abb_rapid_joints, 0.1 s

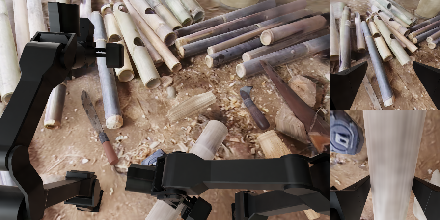R joints 87 77 52 -63 0 116, 9 -16 86, 0 3 -100, -48 -88 -3, 64. L joints 1 69 73 -44 1 -1, 348 230 286, 76 -1 -64, 0 -100 2, 86. Camera -112 -13 726, 54 6 -84, 10 -100 0
T_ROB_R: MoveAbsJ [87.4,76.8,51.6,-63.2,0.2,116.3], vmax, fine, tool0;
T_ROB_R: g_MoveTo 64.2;
T_ROB_L: MoveAbsJ [0.6,68.7,72.9,-44.3,0.9,-0.6], vmax, fine, tool0;
T_ROB_L: g_MoveTo 85.9;

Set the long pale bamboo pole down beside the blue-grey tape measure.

T_ROB_R: MoveAbsJ [90.6,75.2,49.1,-62.4,0.2,123.0], vmax, fine, tool0;
T_ROB_R: g_MoveTo 23.1;
T_ROB_L: g_MoveTo 86.0;
